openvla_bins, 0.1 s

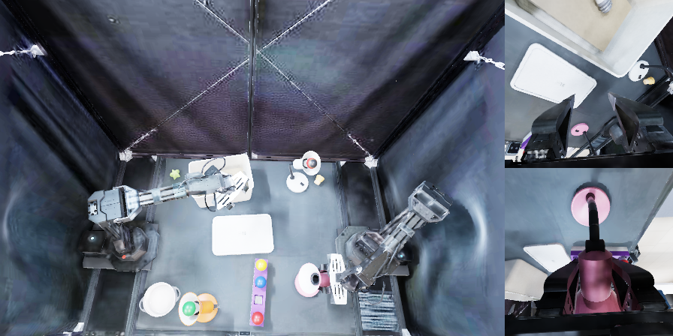R 229 390 998, -41 38 83, -4 90 -43, 34. L -54 114 1092, 20 30 93, 68 -73 9, 53. Camera 1230, 3 -44 -90

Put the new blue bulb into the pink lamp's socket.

128 128 128 128 128 128 0 131 136 126 128 129 136 229
